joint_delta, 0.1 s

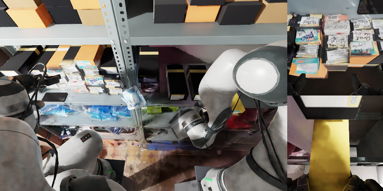R joints 12 26 21 -156 -87 81 90, 364 -388 31, 47 -88 0, 0 0 100, 60. L joints 50 -56 -2 -168 -67 134 -92, 350 520 278, 84 -1 -54, 0 100 0, 89. Camera -46 39 711, 58 7 -81, 8 -100 -4

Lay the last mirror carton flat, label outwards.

R500500499503499503498461
